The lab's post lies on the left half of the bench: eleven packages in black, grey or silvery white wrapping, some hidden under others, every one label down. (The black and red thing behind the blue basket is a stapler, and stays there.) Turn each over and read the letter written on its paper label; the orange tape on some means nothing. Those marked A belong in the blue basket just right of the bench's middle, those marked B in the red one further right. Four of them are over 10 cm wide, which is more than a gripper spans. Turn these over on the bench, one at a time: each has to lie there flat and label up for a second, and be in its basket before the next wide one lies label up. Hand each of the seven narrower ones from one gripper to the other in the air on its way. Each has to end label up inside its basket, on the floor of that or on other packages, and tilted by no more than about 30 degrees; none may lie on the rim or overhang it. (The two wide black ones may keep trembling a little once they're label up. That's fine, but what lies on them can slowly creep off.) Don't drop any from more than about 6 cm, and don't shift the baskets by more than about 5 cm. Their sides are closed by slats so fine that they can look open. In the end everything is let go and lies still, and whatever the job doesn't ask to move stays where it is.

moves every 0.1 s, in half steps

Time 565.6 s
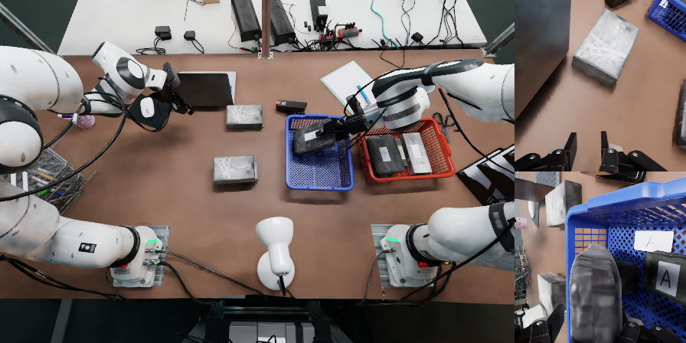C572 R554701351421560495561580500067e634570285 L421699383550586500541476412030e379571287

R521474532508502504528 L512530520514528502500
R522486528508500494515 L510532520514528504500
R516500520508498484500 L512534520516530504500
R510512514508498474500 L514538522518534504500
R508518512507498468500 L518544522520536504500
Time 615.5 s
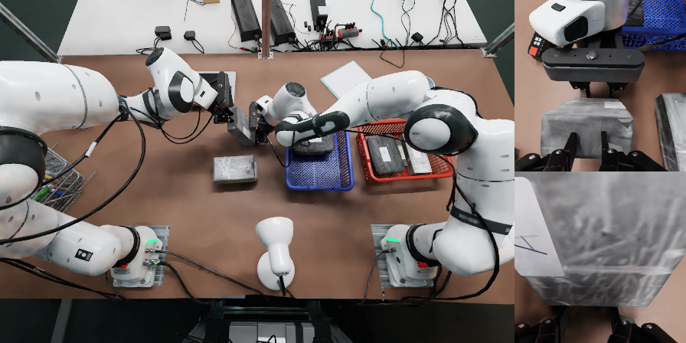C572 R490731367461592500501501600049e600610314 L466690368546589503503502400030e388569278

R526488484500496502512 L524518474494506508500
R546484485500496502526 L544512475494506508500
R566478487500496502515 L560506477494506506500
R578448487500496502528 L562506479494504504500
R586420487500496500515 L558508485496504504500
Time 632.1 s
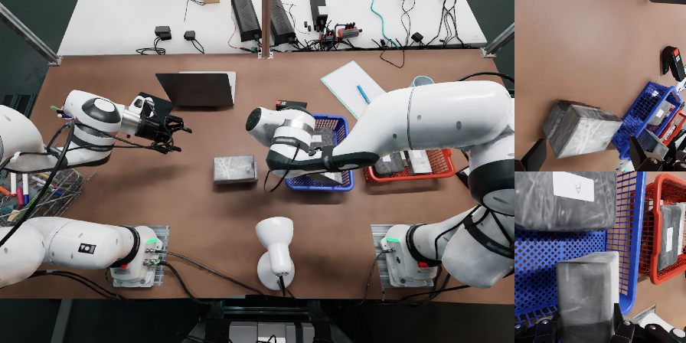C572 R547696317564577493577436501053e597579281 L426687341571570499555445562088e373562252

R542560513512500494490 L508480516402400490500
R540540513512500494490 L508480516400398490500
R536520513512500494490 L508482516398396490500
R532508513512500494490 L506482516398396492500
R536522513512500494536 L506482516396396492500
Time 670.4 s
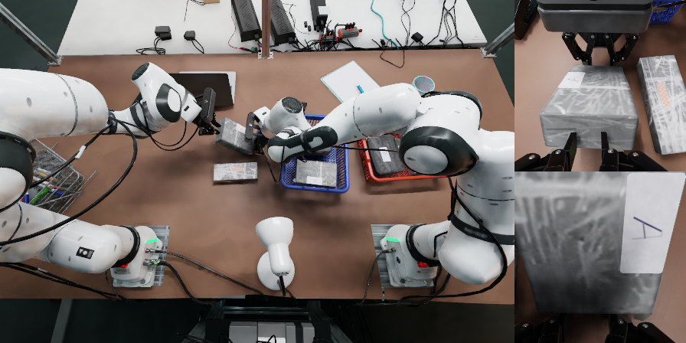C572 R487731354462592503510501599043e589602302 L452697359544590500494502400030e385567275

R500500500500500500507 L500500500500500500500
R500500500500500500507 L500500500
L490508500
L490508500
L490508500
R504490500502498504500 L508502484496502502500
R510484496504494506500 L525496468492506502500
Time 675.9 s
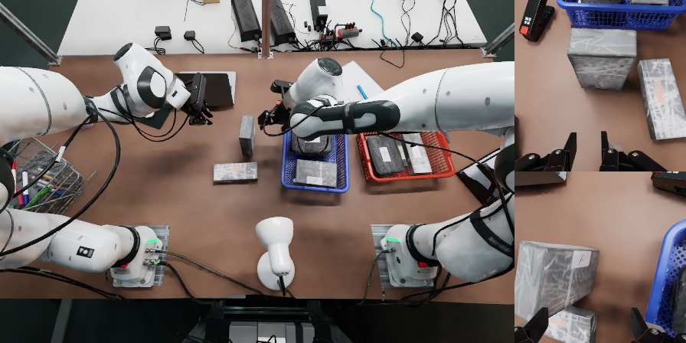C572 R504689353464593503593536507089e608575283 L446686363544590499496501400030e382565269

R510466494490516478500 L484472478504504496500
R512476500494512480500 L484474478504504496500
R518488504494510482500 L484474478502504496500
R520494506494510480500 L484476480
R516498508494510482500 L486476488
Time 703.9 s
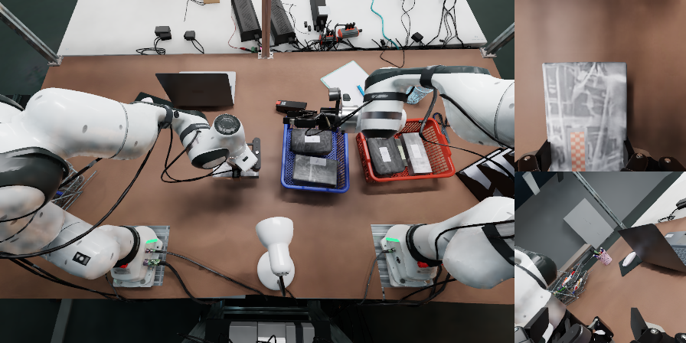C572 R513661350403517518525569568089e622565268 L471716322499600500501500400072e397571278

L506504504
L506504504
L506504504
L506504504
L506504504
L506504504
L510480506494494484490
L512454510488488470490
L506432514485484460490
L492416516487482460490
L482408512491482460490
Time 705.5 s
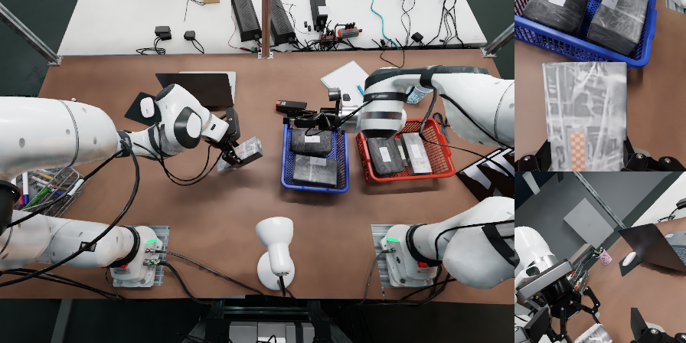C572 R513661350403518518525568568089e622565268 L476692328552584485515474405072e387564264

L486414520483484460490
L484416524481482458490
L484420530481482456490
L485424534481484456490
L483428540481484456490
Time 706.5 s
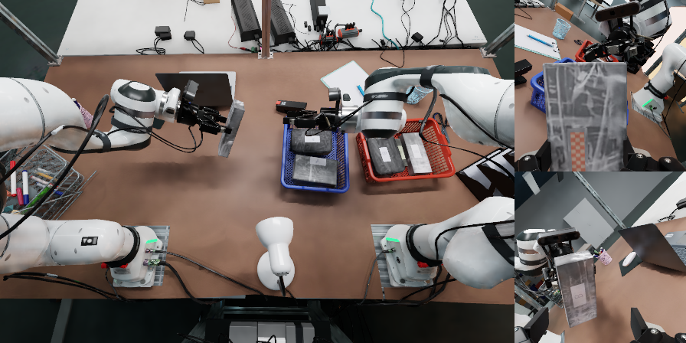C572 R513661350403518518525568568089e621565268 L471666346592538490514445418072e380564266

R474504498 L519452568475486450490
R446506495 L531454569477486450490
R448506495 L527470546483492464490
R438508497 L540482529483494468490
R440508501498506502500 L548488515482494470490
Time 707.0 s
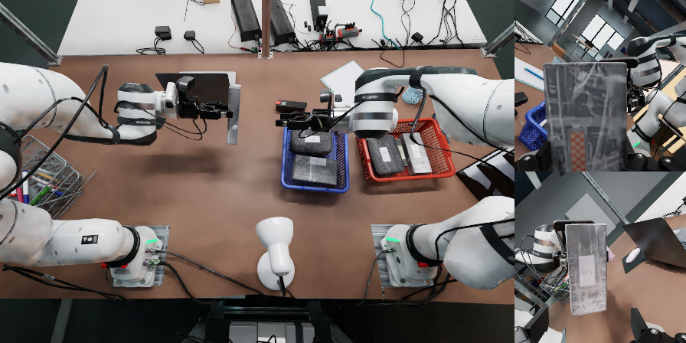C572 R506662348403519515524568569089e618566269 L474660356599512497506434425072e379567277

R444506503498508504500 L554488507485494468490
R458504503500506504500 L546492501488498478490
R464504505502506504500 L544496497490502486490
R470502508502508504500 L540496497494504492490
R472500508502508502500 L540494495494504496490
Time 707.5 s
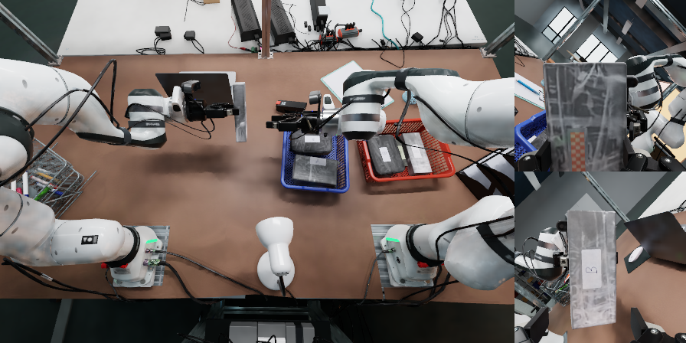C572 R499664347403518515524569568089e614568271 L480660357600502501502431428072e379570283

R474500506504506502500 L538494493496504496490
R474498504504506502500 L538498493496504498490
R476498506504506504500 L536500493
R476500506504508502500 L536504495
R480500506504508502500 L534504495
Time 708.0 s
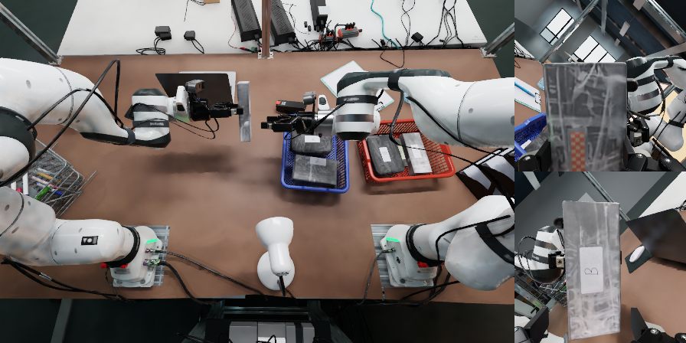C572 R495664347403519515524570568089e612569272 L483658357600500500500431428072e380570283

R484500506504506502500 L528506494
R490498506504506502500 L524506496
R496498508504506504500 L520506496
R498496508504506504500 L518506496
R498496506504506504500 L518504496
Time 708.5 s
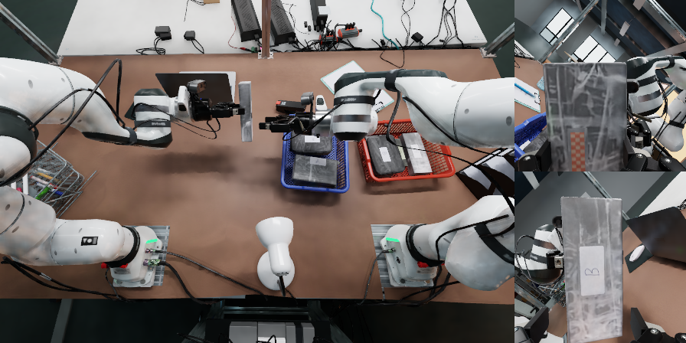C572 R493664347403519515524570567089e611569273 L484659357600500500500431428072e380570284

R498494508504506504500 L518504496
R498496506504506502500 L516504496
L512502498
L506502500
hold
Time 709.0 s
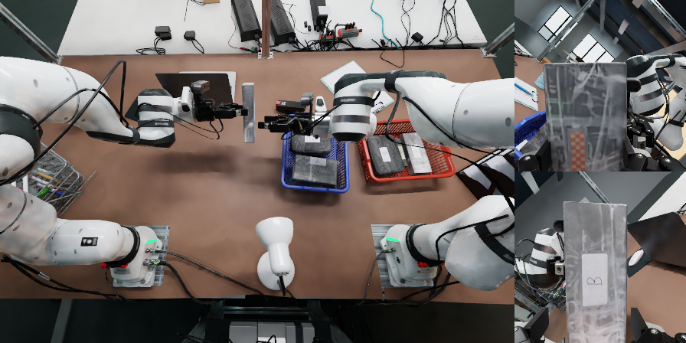C572 R493664348403517518525569568089e611569273 L487659356600500499499430428072e381571285

hold
hold
L498496498
L498498498
L498498498
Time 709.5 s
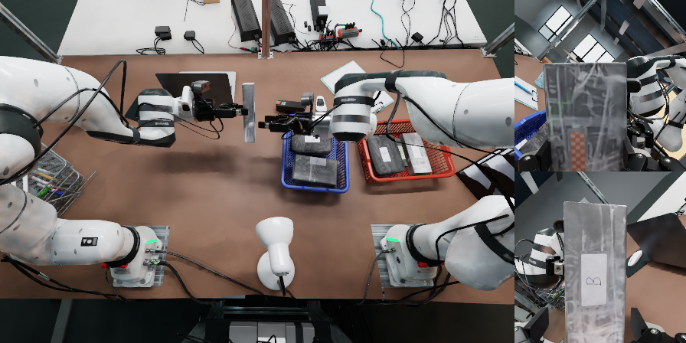C572 R493664348403518519526569568089e611569273 L487659356600500499499429429072e381571285

L498498498
L498498498
L498498498
L498498498
R484502500 L498498498
R468506501 L498498498
R460508503 L498498498
R458508507 L498498498
R462512511 L498498498
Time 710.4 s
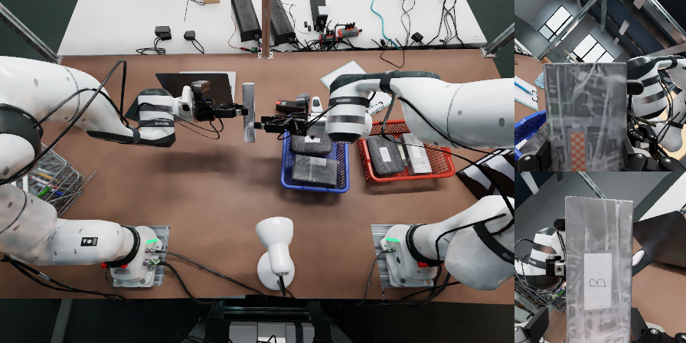C572 R489664348403517518525569568089e609570274 L487659356600500499499429429072e381571285

R468514515 L498498498
R476518518 L498498498
R482520520
R484518518
R484514518
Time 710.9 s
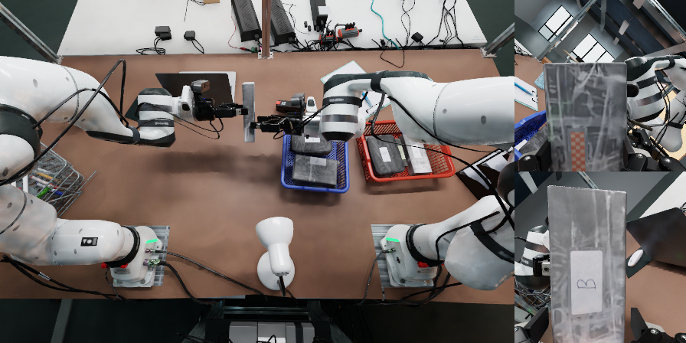C572 R486667350403518518526569568089e606573276 L487659356600500499499429429072e381571285

R480508516502498502500
R476504512502496504500 L498502498
R474500508502492510500 L498502498
R472498504502486516500 L498500496
R476500502502484516500 L498500496
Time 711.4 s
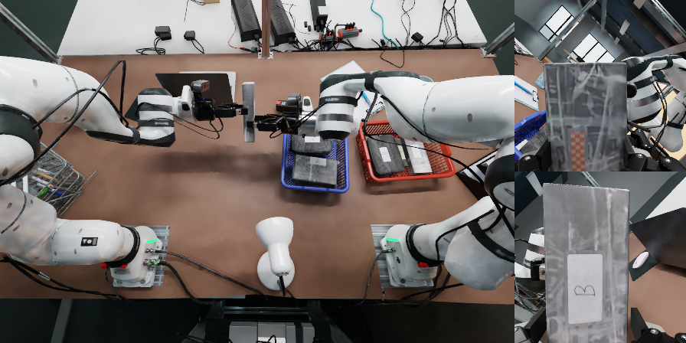C572 R483667350402514517522570568089e604574278 L487659357600501499500429429072e381571285

R480502502502480518500 L498500496
R482500496502476518500
R484498492502474518500
R488500492502474516500
R490502492500480510500
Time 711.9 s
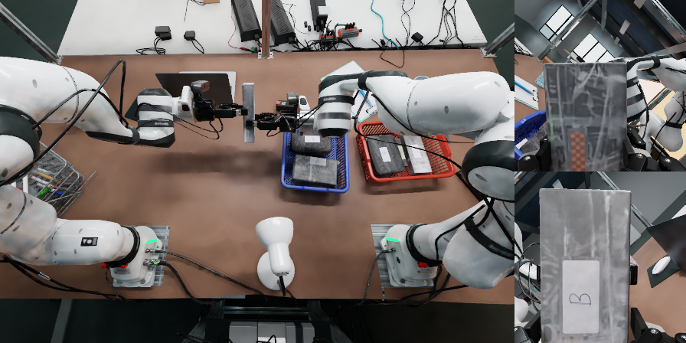C572 R480666351400502508507571571089e601578284 L487659356600501499500429429072e381571285

R492504492500484504500
R494504488500488500500
R496502488500490498500
R496502488498490498500
R496502488498490498500
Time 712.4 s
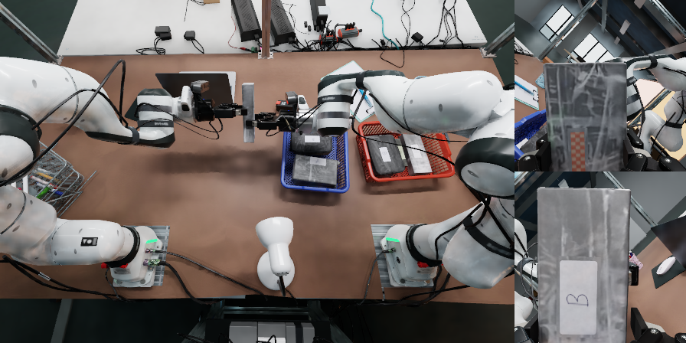C572 R480666351400500505503570571089e601580286 L487659356600501499500429429072e381571285

R498502490498492500500
R498502494496494500500
hold
hold
hold
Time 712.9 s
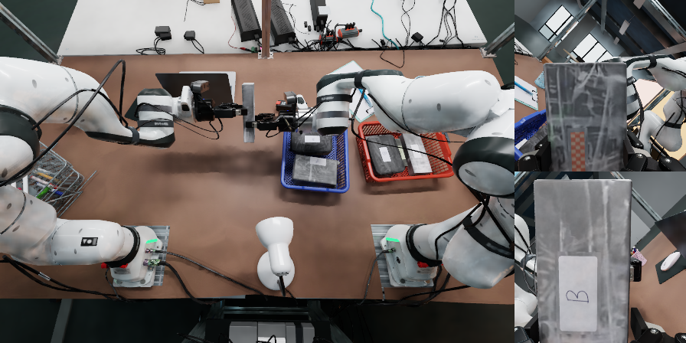C572 R479666350400500501501571570089e600580286 L487659356600500499500429429072e381571285

hold
hold
hold
hold
R500498498502500500460
R500498498502500500460
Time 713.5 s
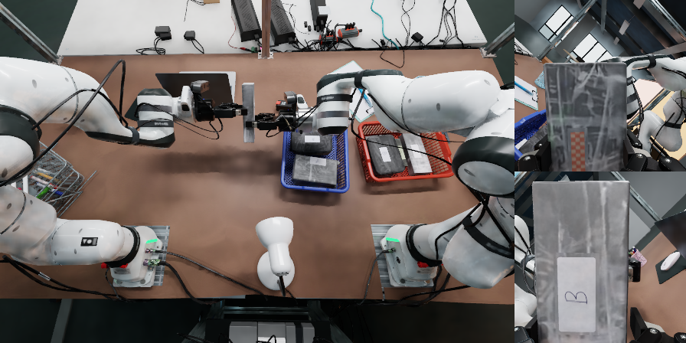C572 R479666350400500501500571570083e600580286 L486659356600501499500429429072e381571285

R500500498502500500460
R502502502500502498460 L502498498
R502502502500502498460 L504498498
R502502502500502498460 L502498498
L502498498
L502498498
L502498498
L502498498
L502498498
L502498498
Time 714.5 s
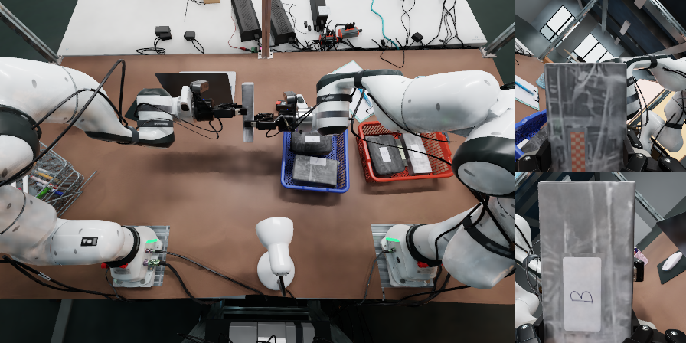C572 R479666350400499500500571570078e600580286 L486659356600501499500429429072e381571285

L502498498500502500516
L502498498500502500516
L502500498500502500516
L502502500500500500511
R502496500 L496504504
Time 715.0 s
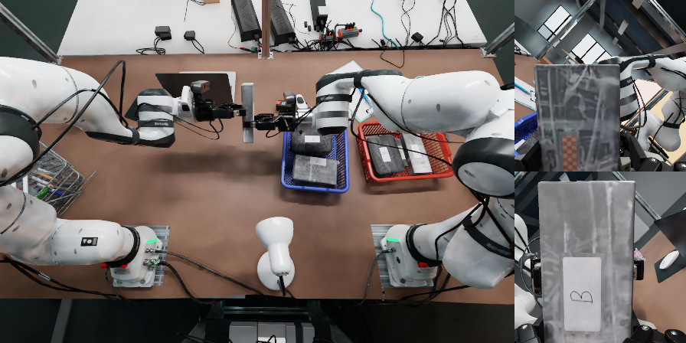C572 R479667350400501501502571571078e600580286 L487658355600500498499429429088e381571285

R502496500 L496504506
R502496500 L496504504
R502496500 L496504504
R502496500 L496504504
R502496500 L496504504
R502496500 L496504504
R524496500 L474504506
R546496501 L454504505
R576496499498502496490 L434504503
R596492498496504488490 L424502495
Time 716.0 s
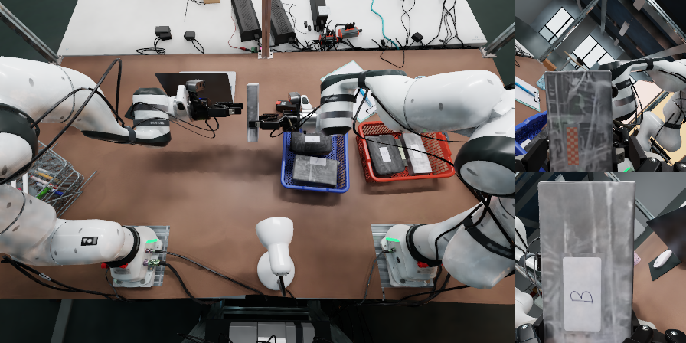C572 R485669352400503504505572569078e602579285 L482659358600500500499429429088e380570285

R604482488494504484490 L420502491
R576476477496500486490 L442500487
R574474471496498484490 L466500483
R577480469494498480490 L486500484
R588486471492500478490 L496500482
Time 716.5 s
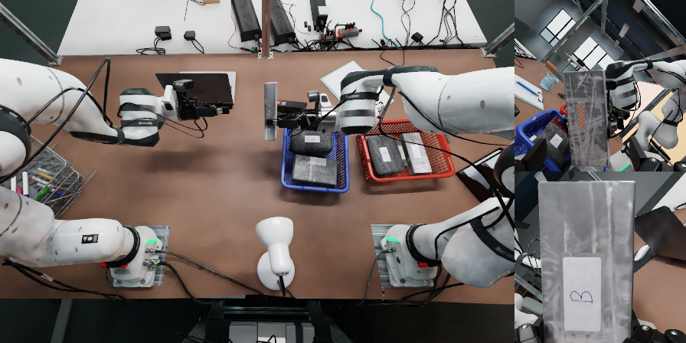C572 R501669352401514509517574566078e611572279 L473659358600499500500429429088e377569283

R568484475496498484490 L498502484
R572482475496498484490 L498502486
R578486473494498482490 L498502488
R588488475492500478490 L500500492
R568484477496498484490 L500500496
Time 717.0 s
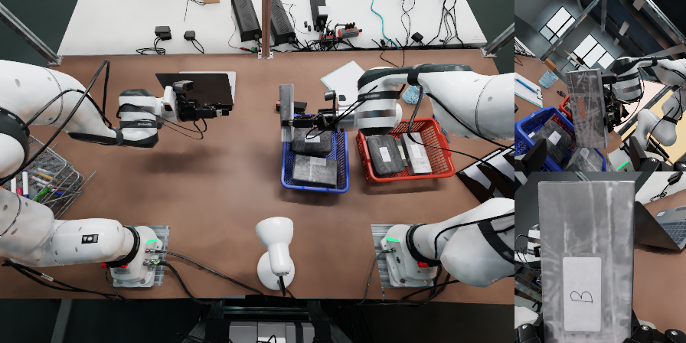C572 R516670351404526513528574561078e619567272 L473659356600500499500429429088e377569282

R570480477496498484490
R576484475496498480490
R588488477494500478490
R568482481496500484490
R570480481496500484490
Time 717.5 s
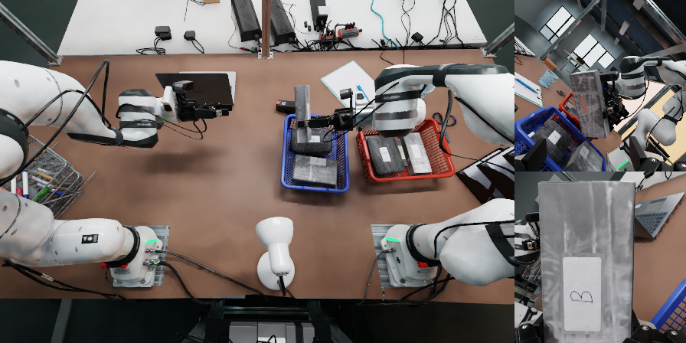C572 R530671350408537515539573556078e627564264 L473659356600500499500429429088e377569282

R576482479496500480490
R588486479496500478490
R566482483498500484490
R570480483498500484490
R578482483496500480490
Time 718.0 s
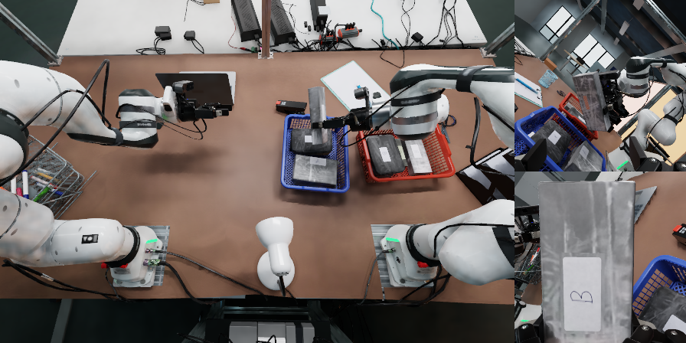C572 R544672348414549516549571551078e634562256 L473659356600500499500429429088e377569282

R590486483496502478490
R568480487498500484490
R570480487498500484490
R576482485498500480490
R590486487496502476490
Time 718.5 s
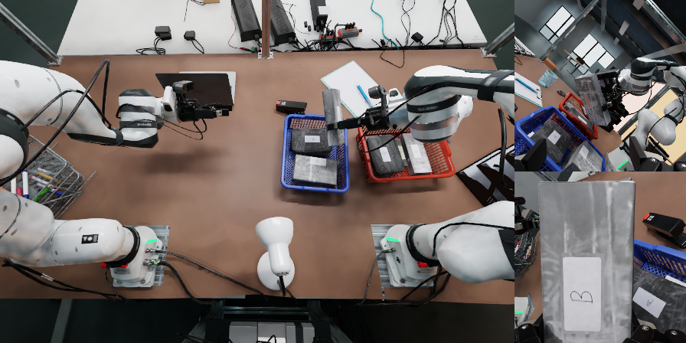C572 R558673346421560516559567545078e640562248 L473659356600500499500429429088e377569282

R568482491500502482490
R572480489500502482490
R578482489498502480490
R592486490496504476490
R570482493498502482490
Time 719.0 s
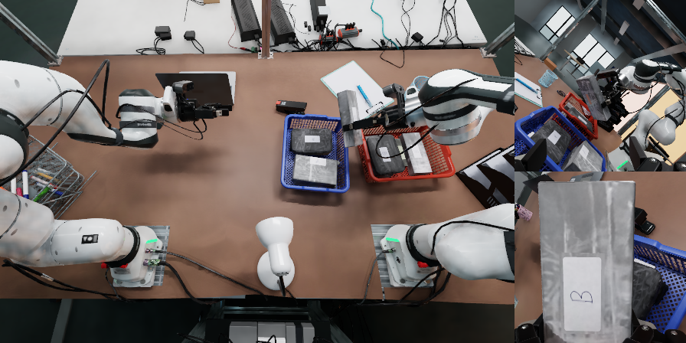C572 R573674345430569516569561539078e643563240 L473659356600500499500429429088e377569282

R570482491500502482490
R576484487498502480490
R588486485496502476490
R568484487496500482490
R570482487496500480490
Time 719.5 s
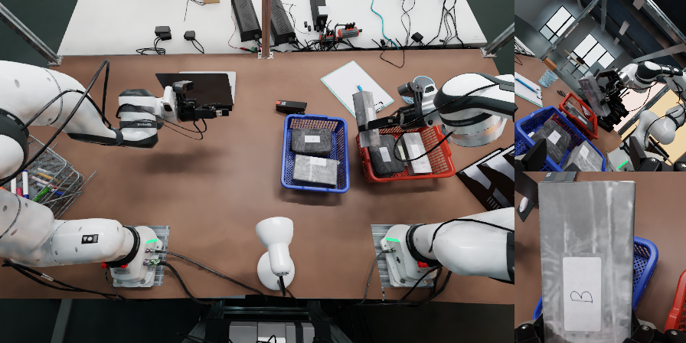C572 R588674344438577516577555534078e644564233 L473659356600500499500429429088e377569282

R576486487496502478490
R588488487494502472490
R568486489498502478490
R572486487496502478490
R580488487496502476490
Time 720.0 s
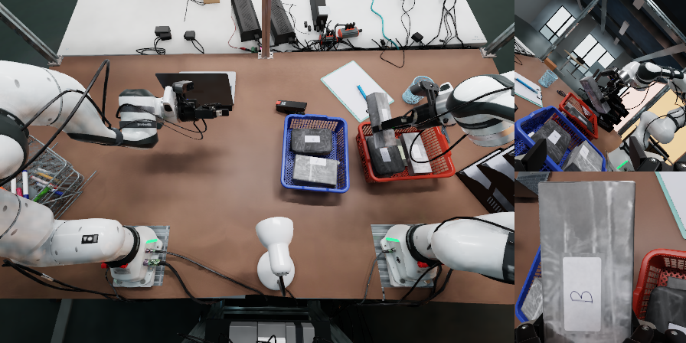C572 R601675343447583515583547529078e643565228 L473659356600500499500429429088e377569282

R594488486494502472490
R572486489496502476490
R576486489496502476490
R582486491494502472490
R596488490492504470490
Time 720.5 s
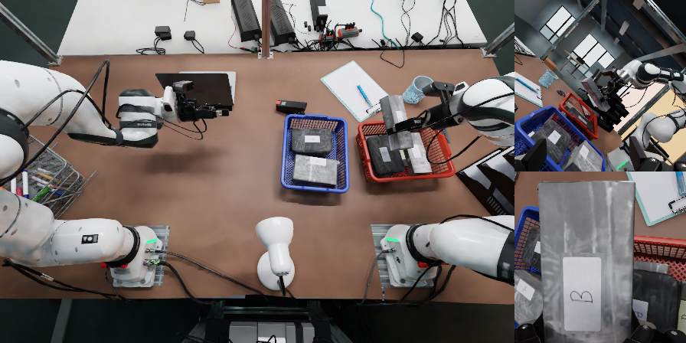C572 R615676341458590514589538524078e640565225 L473659356600500499500429429088e377569282

R574484493494502476490
R578482495494502474490
R586482497494502472490
R600482496493504468490
R578480497494504474490
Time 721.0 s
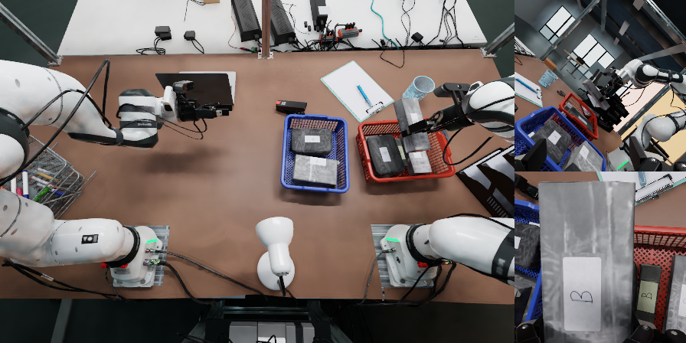C572 R630677340469594512594528518078e636566224 L473659356600500499500429429088e377569282

R582480497492504474490
R588482497490504472490
R602484496491504468490
R582484499492502474490
R584492499490502474490
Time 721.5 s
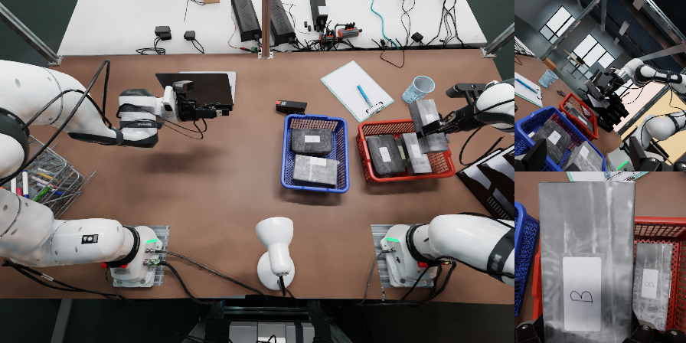C572 R644677338481598510597518513078e633565224 L473659356600500499500429429088e377569282

R590498499488504472490
R604506502487504468490
R582504505488502474490
R574524511488502474490
R572546515486504470490
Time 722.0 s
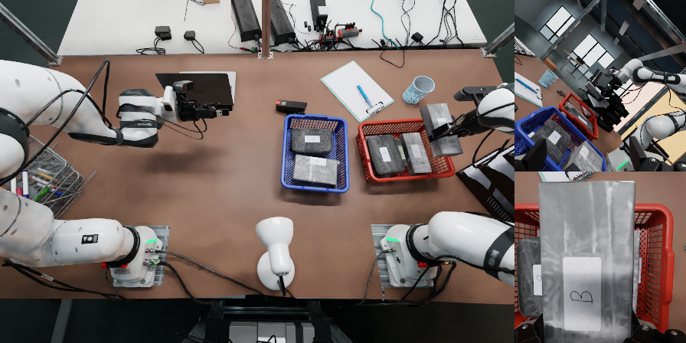C572 R656680336492600506599507508078e631565227 L473659356600500499500429429088e377569282

R574562515487504468490
R556580515488502474490
R540592515490498482490
R526598514494496486490
R522572514494496490490
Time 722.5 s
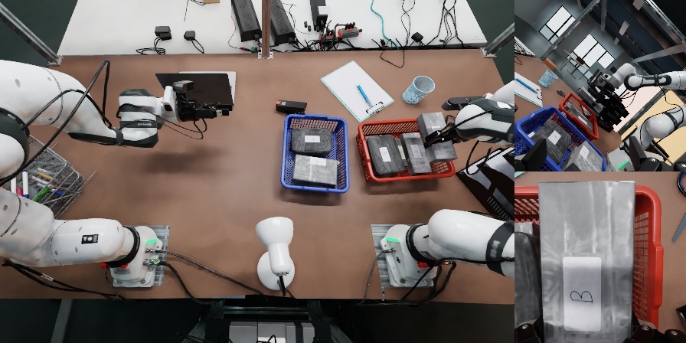C572 R662695336501600502600499505078e633562240 L473659356600500499500429429088e377569282

R520572514496496490490
R522566516496494490490
R522566516498494490490
R518550514498494492490
R514546514498494494490
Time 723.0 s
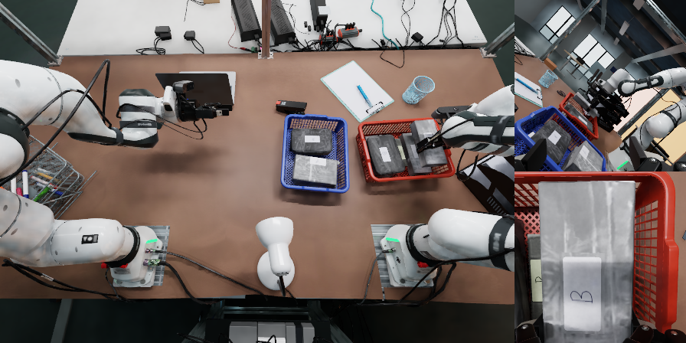C572 R663706336502600501600498504078e636562251 L473659356600500499500429429088e377569282

R512540514498494494490
R512538516498494492490
R512534514498494492490
R510530514498492494490
R508528514498492494490
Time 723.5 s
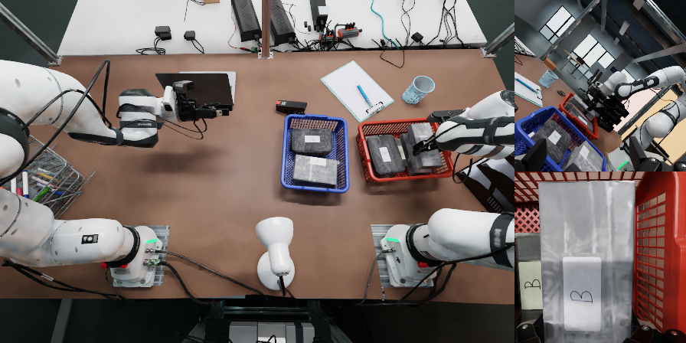C572 R664712336503600501600497503078e638562258 L473659356600500499500429429088e377569282

R508526514498492494490
R508524516498492494490
R508524516498494494490
R508518516500494494490
R508512516500494494490
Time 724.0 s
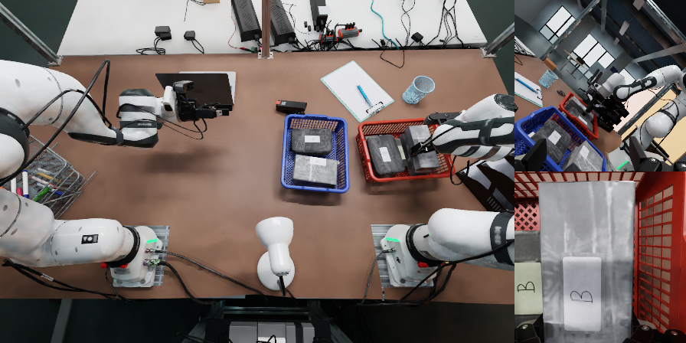C572 R664716335503600501600497503078e639563261 L473659356600500499500429429088e377569282

R508508516500492496490
R506504516500492496490
R506504516500492496490
R506504516500492496490
R506504514498494496490
